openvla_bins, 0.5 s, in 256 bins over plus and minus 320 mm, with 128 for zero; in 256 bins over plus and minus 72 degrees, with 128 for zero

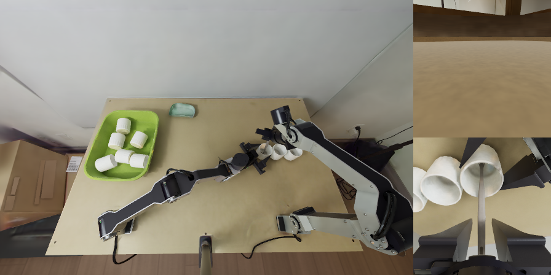R 291 -2 667, 13 3 99, -95 -28 13, 30. L 279 63 709, 87 -38 31, -48 -78 40, 61. Camera 702, 1 -46 -89

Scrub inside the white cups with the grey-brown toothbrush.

129 126 131 108 123 131 88 128 128 128 128 128 128 59
